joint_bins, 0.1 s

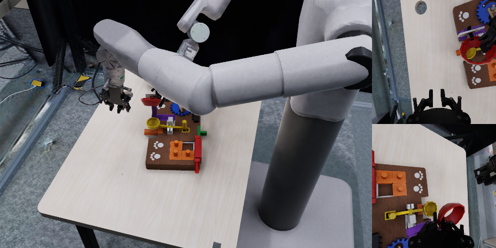R joints 78 29 -120 -86 38 9 5, 465 1 147, 35 59 -73, 87 7 48, 6. L joints -79 19 95 -53 -14 30 -60, 574 100 189, 18 -16 -97, -98 2 -18, 17. Camera 167 853 984, 17 -67 -72, -97 -24 0

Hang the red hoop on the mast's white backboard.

129 122 129 126 124 146 129 0 128 128 128 128 128 128 128 59
